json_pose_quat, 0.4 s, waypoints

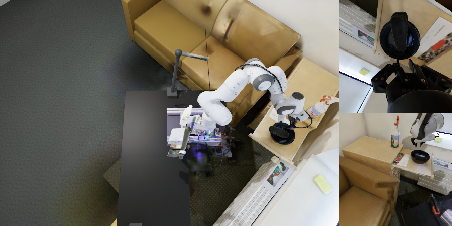R 625 -31 127, 27 -29 -92, 30 93 -20, 39. Camera -291 -560 1757, 0 37 -93, 100 -1 0
{"arm": {"position": [0.625, -0.031, 0.127], "rotation": [0.156, 0.134, 0.971, -0.126], "gripper": 0.039}}

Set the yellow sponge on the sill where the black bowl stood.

{"arm": {"position": [0.651, -0.194, 0.138], "rotation": [0.197, 0.265, 0.935, -0.127], "gripper": 0.059}}
